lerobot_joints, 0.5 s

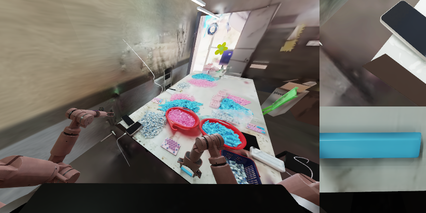R joints -93 119 79 -118 -23 115 49, 267 -173 14, 0 0 -100, -59 -81 0, 80. L joints -104 -88 96 -120 6 87 -23, 628 446 180, 73 2 -69, 2 -100 0, 81. Torso joints 108. Base. Camera 57 2 704, 80 1 -61, 0 -100 0
{"right_j1.pos": -92.9, "right_j2.pos": 119.5, "right_j3.pos": 79.5, "right_j4.pos": -117.9, "right_j5.pos": -23.1, "right_j6.pos": 114.9, "right_j7.pos": 48.7, "right_grip.pos": 98, "left_j1.pos": -103.6, "left_j2.pos": -88.0, "left_j3.pos": 95.7, "left_j4.pos": -119.6, "left_j5.pos": 6.3, "left_j6.pos": 86.9, "left_j7.pos": -23.1, "left_grip.pos": 100, "t1.pos": 108.0, "forward.pos": 0.0, "left.pos": 0.0, "turn_left.pos": 0.0}

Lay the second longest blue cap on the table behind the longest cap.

{"right_j1.pos": -80.5, "right_j2.pos": 113.0, "right_j3.pos": 89.2, "right_j4.pos": -130.6, "right_j5.pos": -19.8, "right_j6.pos": 136.8, "right_j7.pos": 38.5, "right_grip.pos": 98, "left_j1.pos": -103.6, "left_j2.pos": -88.0, "left_j3.pos": 95.7, "left_j4.pos": -119.6, "left_j5.pos": 6.3, "left_j6.pos": 86.9, "left_j7.pos": -23.1, "left_grip.pos": 100, "t1.pos": 108.0, "forward.pos": -0.1, "left.pos": 0.0, "turn_left.pos": 0.0}
